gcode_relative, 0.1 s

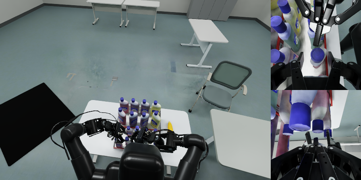R 310 62 226, 24 78 -58, -96 29 0, 0. L 314 91 198, -1 -65 -76, -100 2 -1, 54. Camera -42 8 1223, 65 4 -76, 9 -100 3

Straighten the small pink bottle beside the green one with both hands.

T1 G91 G1 X-0.3 Y2.0 Z-2.5
T2 G91 G1 X-0.3 Y-1.6 Z-3.2 A0.0 B0.0 C0.0 S53.9
